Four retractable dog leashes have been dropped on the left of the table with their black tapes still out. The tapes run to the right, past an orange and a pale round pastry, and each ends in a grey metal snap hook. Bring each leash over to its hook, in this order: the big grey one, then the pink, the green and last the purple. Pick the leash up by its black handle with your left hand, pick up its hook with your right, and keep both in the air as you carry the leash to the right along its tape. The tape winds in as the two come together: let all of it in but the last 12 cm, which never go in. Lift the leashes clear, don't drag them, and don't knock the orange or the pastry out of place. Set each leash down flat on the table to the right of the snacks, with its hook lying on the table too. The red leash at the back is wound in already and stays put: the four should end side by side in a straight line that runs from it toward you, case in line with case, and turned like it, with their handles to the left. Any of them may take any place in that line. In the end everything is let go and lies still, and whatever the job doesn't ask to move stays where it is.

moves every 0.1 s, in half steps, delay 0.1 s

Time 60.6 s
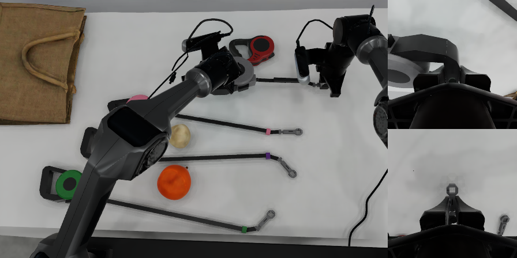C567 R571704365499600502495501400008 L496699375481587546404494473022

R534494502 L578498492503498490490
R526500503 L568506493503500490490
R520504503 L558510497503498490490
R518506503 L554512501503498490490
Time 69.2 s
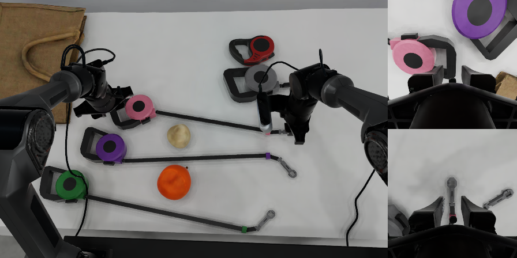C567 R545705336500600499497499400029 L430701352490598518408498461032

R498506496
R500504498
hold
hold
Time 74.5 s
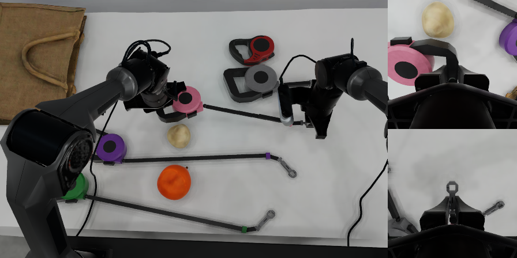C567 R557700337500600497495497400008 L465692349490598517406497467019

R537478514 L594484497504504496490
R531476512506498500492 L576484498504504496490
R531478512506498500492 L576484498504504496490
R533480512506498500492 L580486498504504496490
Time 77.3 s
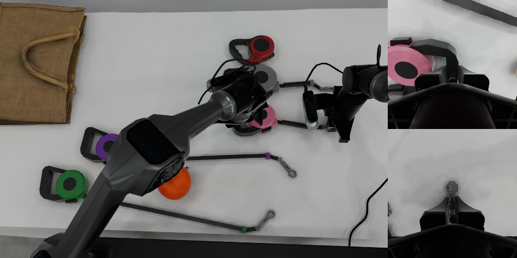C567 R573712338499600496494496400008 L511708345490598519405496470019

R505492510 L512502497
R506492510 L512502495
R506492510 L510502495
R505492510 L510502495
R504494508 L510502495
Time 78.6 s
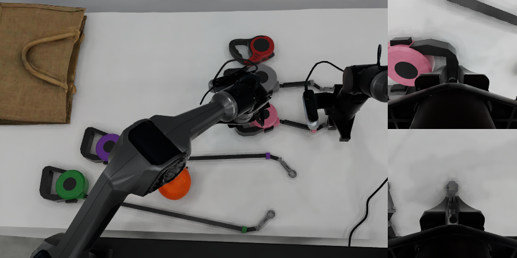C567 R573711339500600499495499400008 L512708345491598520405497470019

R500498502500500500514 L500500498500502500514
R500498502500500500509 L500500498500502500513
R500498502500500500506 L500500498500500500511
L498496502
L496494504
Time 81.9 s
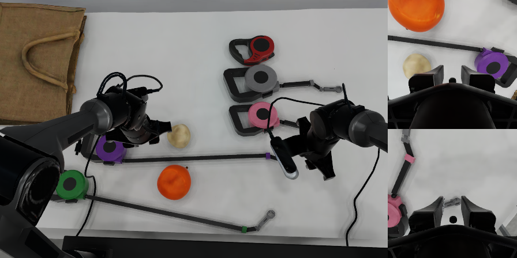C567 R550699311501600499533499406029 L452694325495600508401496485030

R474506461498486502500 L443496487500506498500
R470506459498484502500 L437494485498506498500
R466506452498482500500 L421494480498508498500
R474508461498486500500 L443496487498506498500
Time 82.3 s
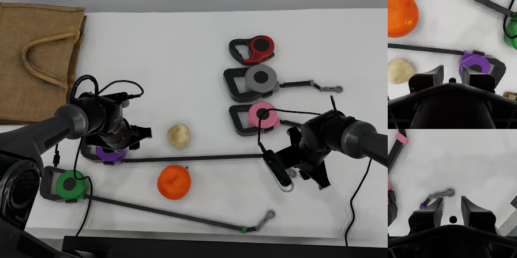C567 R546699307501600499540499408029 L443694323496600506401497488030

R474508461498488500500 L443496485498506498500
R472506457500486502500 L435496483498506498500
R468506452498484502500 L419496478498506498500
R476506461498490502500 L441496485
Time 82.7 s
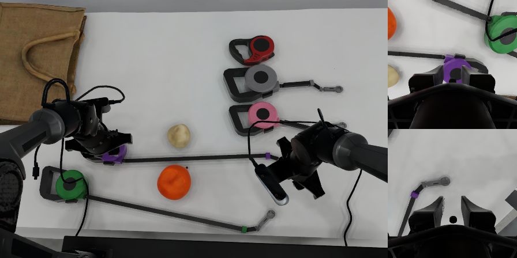C567 R541699300501600499549499413029 L430694319497600503400497491030

R476508461498490500500 L443496485500506498500
R472508457498490500500 L435496483500506498500
R467508450498486500500 L421498478498506498500
R478506461498490500500 L443498485
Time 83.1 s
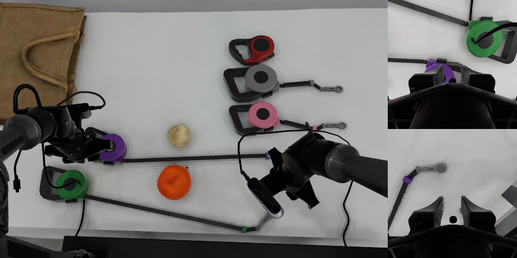C567 R537699296501600499555499416029 L421694316498600502400498493030

R478508461498492500500 L443498483498506500500
R474510457498492500500 L435500479
R470512451498490500500 L418502472496506498500
R478510461498494500500 L443500479498506498500
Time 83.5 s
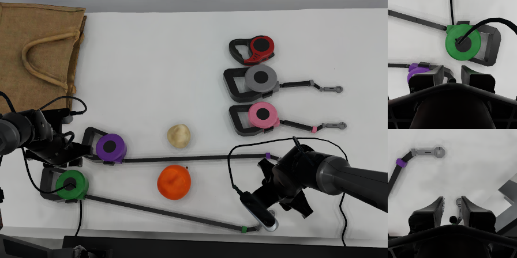C567 R533699291501600499561499421029 L411694313499600501400499496030

R480512461498494500500 L443504479498506498500
R478516459498494500500 L441508481
R478518457498494500500 L437510481496502498500
R484516465 L449508487
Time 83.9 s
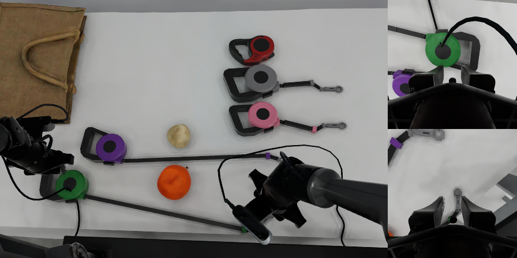C567 R528700286501600500565500424029 L401695309500600500400500498030

R488520469496500500500 L458510492
R493522472496500498500 L464512492
R495524474 L468512494498502500500
R499524476 L472510495
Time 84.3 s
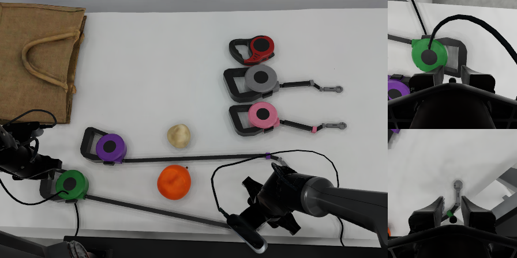C567 R525701282500600500567501426029 L394697307501600498400501499030

R501520480 L480506501
R503522482496500498500 L482508503
R503524482 L482510503
R503524482 L480512501
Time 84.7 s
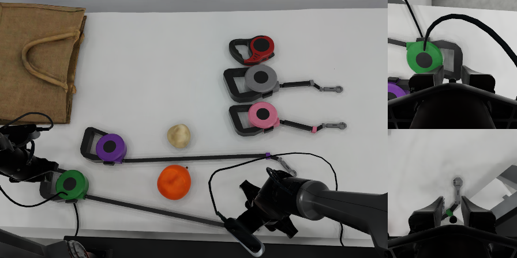C567 R524702281499600501567501426029 L392698306501600498400501499030

R505524482 L482514501
R505526484 L486514503
R507522486 L488510505
R507518486 L490506503
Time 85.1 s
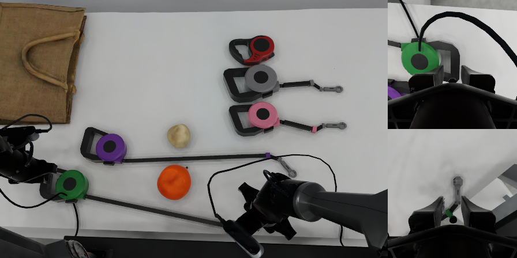C567 R523704281499600500568501426029 L391700306501600498400501499030

R509516488 L492502502
R509516486 L492502502
R509514488 L492502502
R509514488 L492502502
R507510490 L494500502
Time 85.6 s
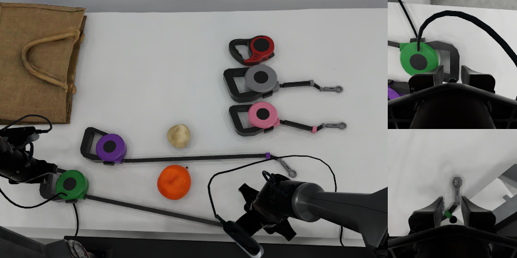C567 R524705280500600500567500426029 L391701306501600498400501499030

R504506494 L496500502
R502504496
hold
hold
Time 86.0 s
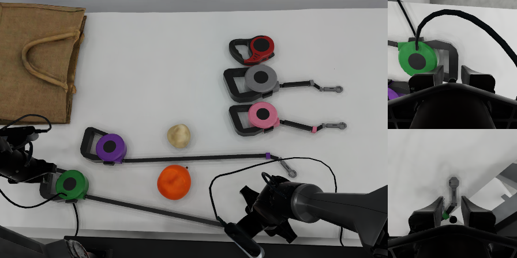C567 R524706279500600499567499426029 L390701306501600498400501499030

hold
hold
R502506498 L498512498
R504514496 L498524498
R504520498 L500532498
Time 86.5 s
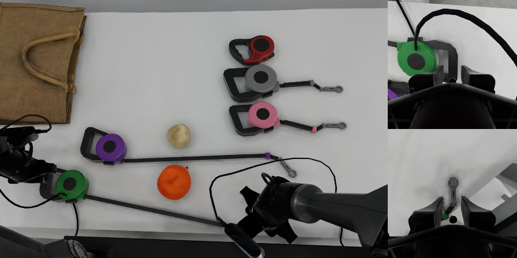C567 R525706279501600499567499426029 L390702306500600498400500499030

R502520500 L502534496
R500514500 L504524494
R498512500 L506522492
R500512500 L508522492
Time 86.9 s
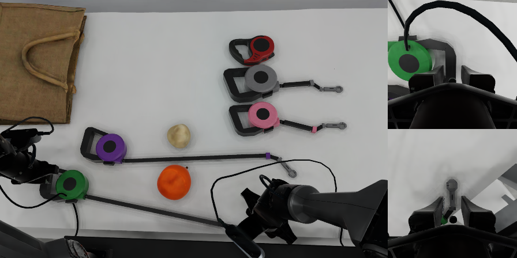C567 R525709278501600499567499425029 L389706307500600499400500499030

R500510500 L507518490
R500510500 L507518490
R500510500 L507518490
R500510500 L508520492
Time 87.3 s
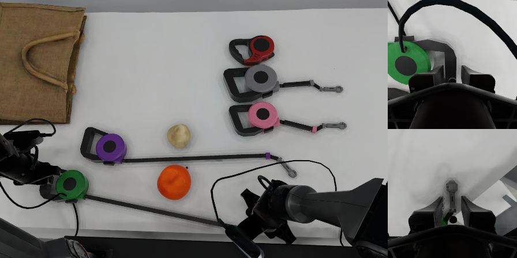C567 R525711278501600499566499425029 L389709307500600499400500500030

R500508500 L508520492
R500506500 L507512490
L507504490
R500504500500498500470 L507500490498500498470
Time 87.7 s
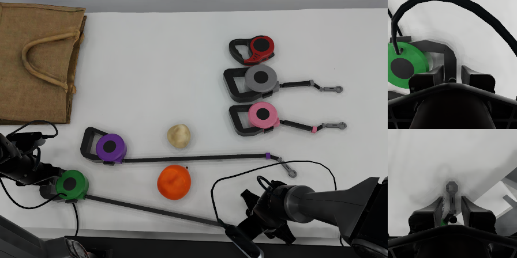C567 R525712278500600499566499425029 L389711307500600499400500500030

R500504500500498500470 L507500490498500498470
R500504500500498500484 L507500490498500498483
R500504500500498500493 L508500492498498498482
R500504500500498500493 L508500492498498498482
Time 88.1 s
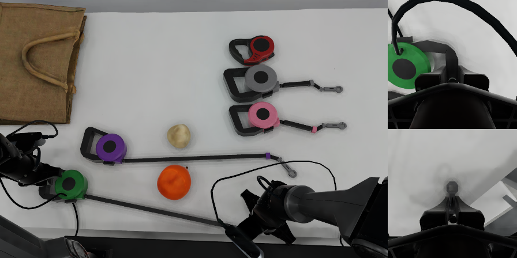C567 R525712278500600499566499425008 L389711307500600499400500500019

R500504500500498500493 L508500492
L506500492
L506500492
L504500494
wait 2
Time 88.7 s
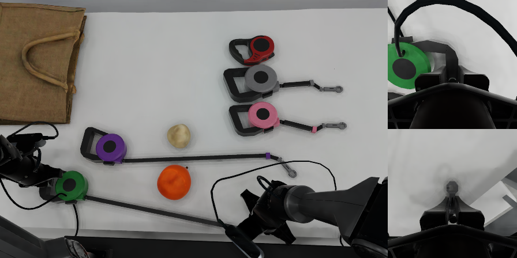C567 R525712278500600499566499425008 L389711306500600499400500500019

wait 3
R500490500 L500484500
R500476500 L500466500
R500462500 L498446502
R500450502 L496436506
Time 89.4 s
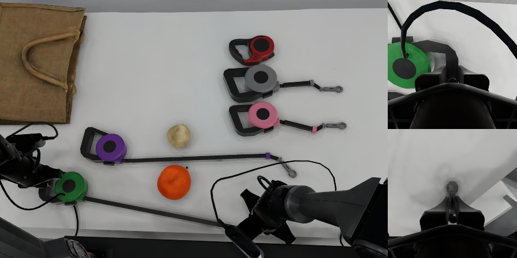C567 R525710278500600499567499425008 L390708305500600498400500500019

R500444502 L497430510
R498440504 L495428514
R496440506 L493426514
R496440508 L493426514
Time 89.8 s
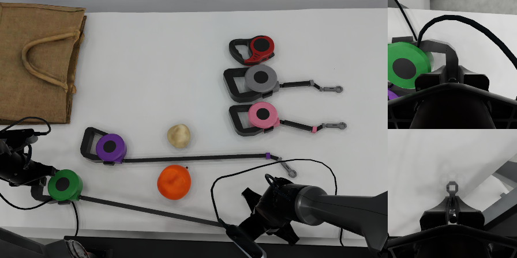C567 R525704277500600498567498426008 L390699304500600497400500500019

R496440508 L495426514
R498440508 L497428514
R508452510504502500493 L523444513
R519464511504506500493 L547458512
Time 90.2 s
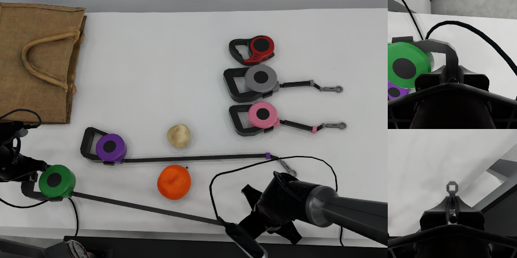C567 R525696277500600498567498426008 L390689304500600497400500500019

R529476515502510500493 L571474508504496500490
R539484514502514498493 L584486504502492500490
R545490512500514498493 L590492501502492500490
R545492512500516498492 L590492501504490500490
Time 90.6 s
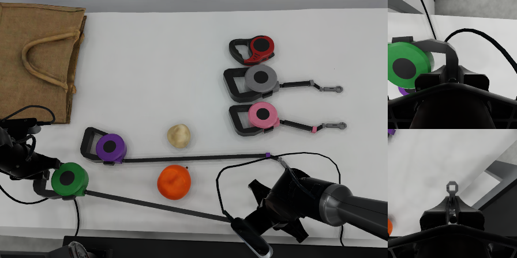C567 R528693279499600499563500422008 L401686304500600497400500499019

R543492512502518498492 L588492502504490500490
R541492512502520500492 L588492504506490500490
R531492510502514500492 L563492509506492500490
R529492513504516500492 L565492509506490500490
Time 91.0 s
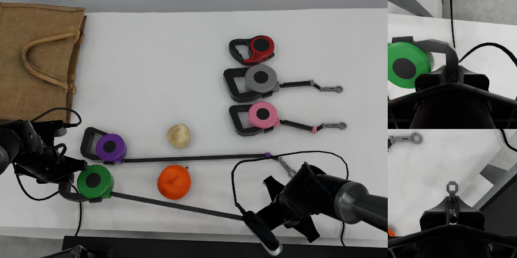C567 R534693280500600498555498417008 L415686302500600496400499496019

R531492512504518500492 L573492508506490500490
R537494514504522500492 L586492506506488500490
R529494513502516500492 L564494507506490500490
R529494515504516502492 L566492507506490500490
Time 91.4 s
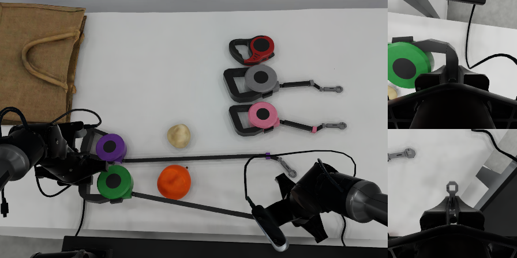C567 R540693280501600497545497411008 L427686300499600495400498491019

R531492516504518502492 L576492506506490498490
R535492516504522502492 L590492503506490498490
R527492513504518502492 L568492505506490498490
R527494513504518502492 L570492504506490498490
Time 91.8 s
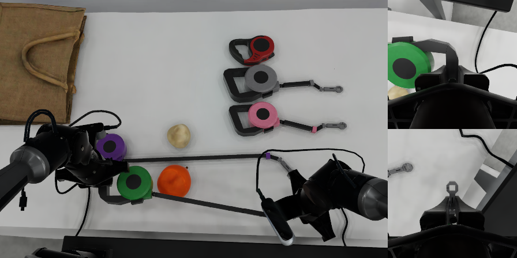C567 R544693281501600497537497407008 L437686299498600496401498488019

R531494514504520500492 L578494504506490498490
R535494516504522500492 L592494503506488498490
R527494515504516500492 L573494508504490498490
R527494513504516500492 L577492510506490496490
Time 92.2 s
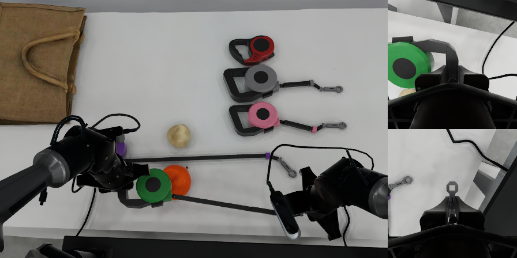C567 R549693282501600497526497403008 L449686297497600496401496483019

R531494514504518502492 L584492508504492496490
R537494516504522502492 L598492505504490496490
R529494513504516500492 L578492506504490496490
R529494513504516500492 L580492506504490496490
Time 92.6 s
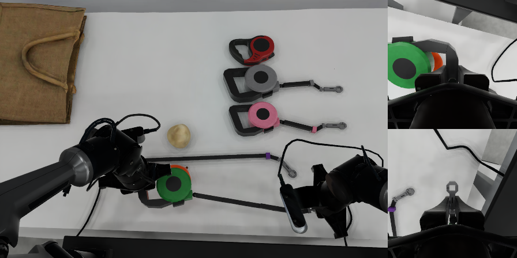C567 R553693283500600497517497402008 L459686296497600497402497481019

R531494512504516500492 L588492504504492496490
R539494514504518500492 L600492501504492496490
R529494513506514500492 L578492500502492496490
R531494514506512500492 L578494498502492496490
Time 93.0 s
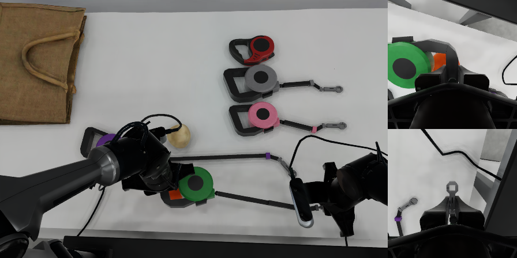C567 R557693284500600497507497400008 L471685296497600499403497478019

R533496514504512500492 L586496498502492496490
R539498514504514500492 L600496495502492496490
R529496513504508500492 L580494498502494496490
R529500513504506500492 L580498496500496496490
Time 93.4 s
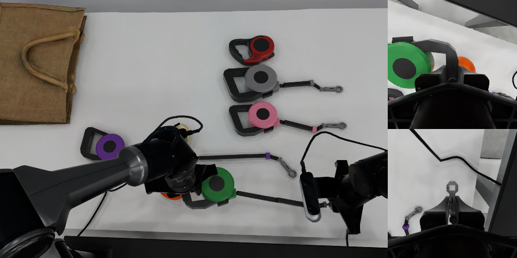C567 R563694285499600497498497400008 L484686295497600499403497474019

R533504514 L586504496
R539508514504504500492 L600508495500496496490
R531506510 L580504496502496496490
R528514509 L576512496502496496490
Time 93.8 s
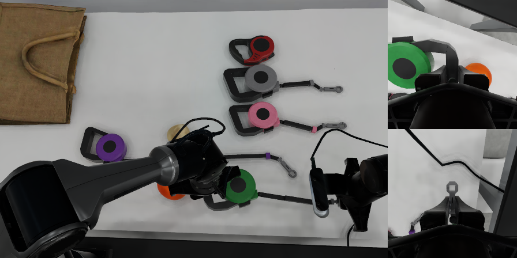C567 R566694287499600498494498400008 L494688294497600499404497473019

R528522507 L580522496
R530526506 L584526496
R524534509 L578536496
R520540509 L570544496502500494490
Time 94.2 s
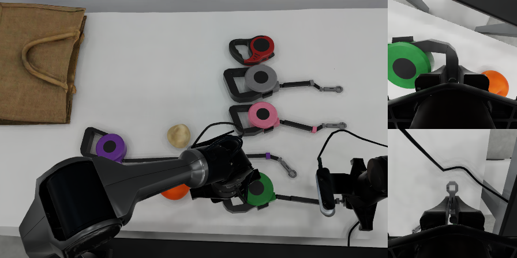C567 R571699288499600498494498400008 L504694293495600498404495472019

R512530507 L554532499502498494490
R508528506 L546532502504498492490
R504530504 L540530504503498490490
R504528502 L538526504503500490490
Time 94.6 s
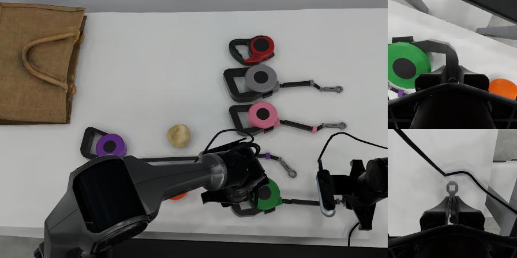C567 R572703288499600498495498400008 L507700292494600498404493472019

R504524502 L532524504504500492490
R502520502 L530520502504500492490
R502514502 L528514503504500492490
R502512502 L528512503504500492490
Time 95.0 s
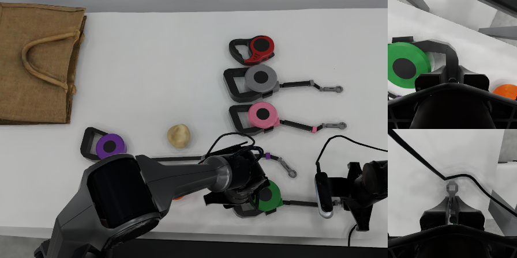C567 R572708288499600499495499400008 L508706292494600498404494472019

R502512502 L524512503502500492490
R502512500 L522510501502500492490
R502512500 L522510501502500494490
R502512500 L520512501502500494490
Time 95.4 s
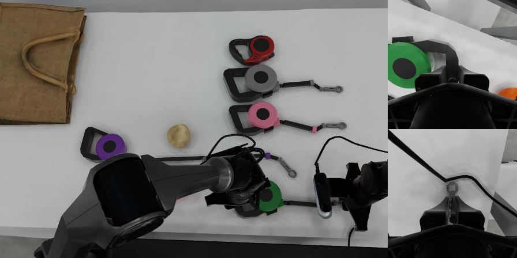C567 R572710289499600499495499400008 L509708292495600498404495472019

R502510500 L520510501502500494490
R502510500 L522508503502500494490
R502506500 L520506501502500494490
L520504501502500494490
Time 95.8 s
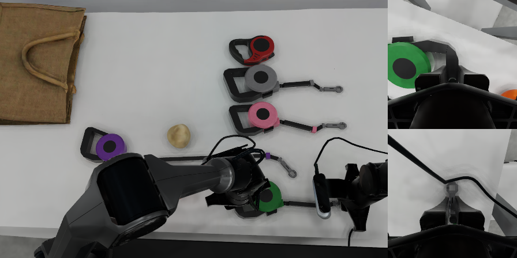C567 R572711289499600499495499400008 L509709292495600498404495472019

L518504501502500494490
L518504501
L516504501
L516502499
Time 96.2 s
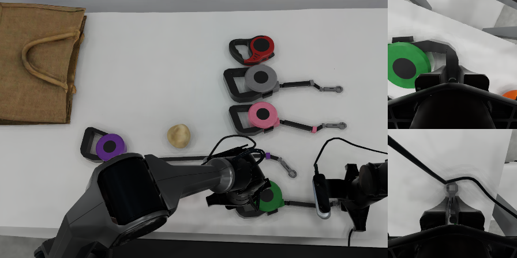C567 R572711289499600499495499400008 L510710293497600498404496472019

L512502499
L510500499
L506500500
hold
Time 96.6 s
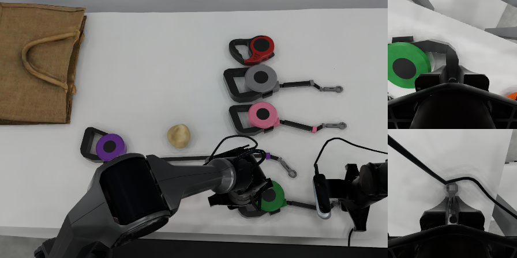C567 R572711289499600499495499400008 L511710293498600499404498472019

hold
hold
R500500500500500498514 L500498498500500500514
R500500500500500498509 L500498498500500500513
R500500500500500500506 L500498500500500500511
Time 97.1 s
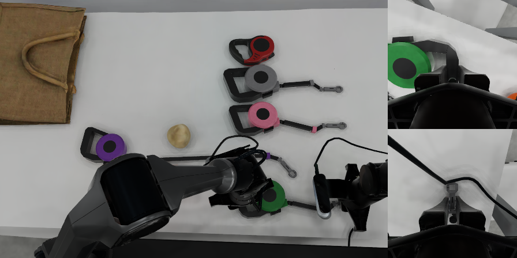C567 R572711289499600499495499400014 L511710292498600499404498472025

hold
hold
hold
R498490498 L498478502
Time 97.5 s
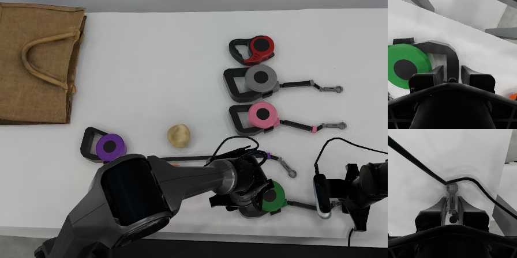C567 R572711289499600499495499400017 L512710292498600499404498472030

R498478500 L498458502
R498464500500500500513 L498432504
R498456500500502500513 L492414504
R492456506500504500507 L471416512500502502500
R485458517500508500500 L449426519
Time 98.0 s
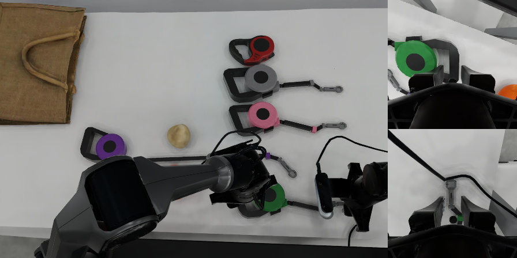C567 R572706288499600499494499400029 L512699293499600500404499472030

R483464521502508500500 L441442521500504502500
R479472523502512498500 L425460524498508504500
R477476525502514498500 L415472526498510504500
R475478527502516500500 L409476531498512504500
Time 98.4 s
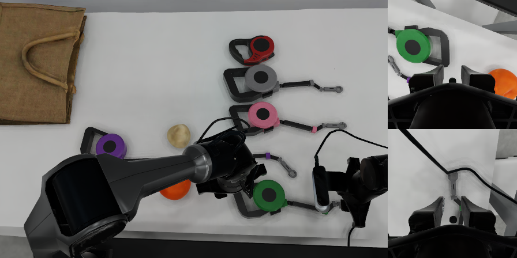C567 R569703290499600499488499401029 L503691297500600500403500474030

R481482523502512500500 L429482522498508504500
R479484523502514500500 L429486522500510502500
R475486523500518500500 L421488524500512502500
R473486525500522500500 L411488531500512502500
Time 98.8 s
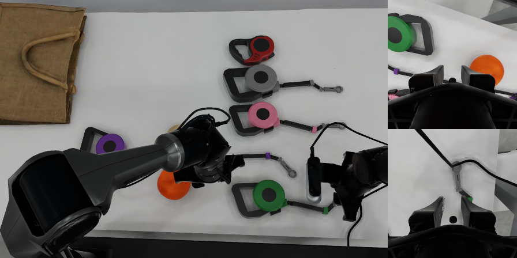C567 R565701294499600500480500402029 L491689301499600498402499478030

R479490519500518500500 L431490526500510502500
R479492519500518500500 L431494526500512500500
R477494521500522498500 L425496526502514500500
R473494523500526498500 L413496530502516500500
